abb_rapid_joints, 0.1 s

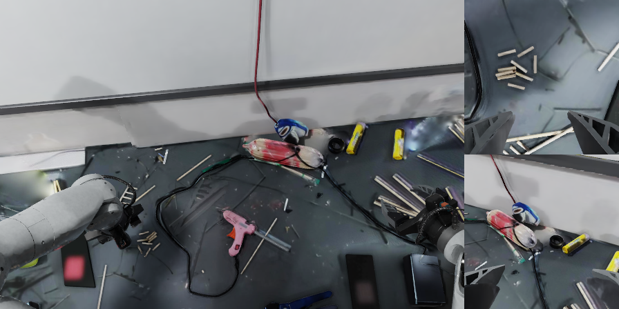R joints -128 -43 152 -122 35 51 52, 363 -404 269, 77 30 -57, 40 -92 5, 79. L joints 126 47 -99 -115 -6 -17 -42, 337 279 110, 0 0 -100, -50 86 0, 48. Camera 61 19 1187, 42 -3 -91, -3 -100 2
T_ROB_R: MoveAbsJ [-127.8,-43.1,151.7,-122.1,34.7,51.0,51.7], vmax, fine, tool0;
T_ROB_R: g_MoveTo 78.8;
T_ROB_L: MoveAbsJ [126.1,47.0,-98.8,-115.5,-6.4,-17.4,-41.6], vmax, fine, tool0;
T_ROB_L: g_MoveTo 48.2;

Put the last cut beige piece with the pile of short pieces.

Stop;
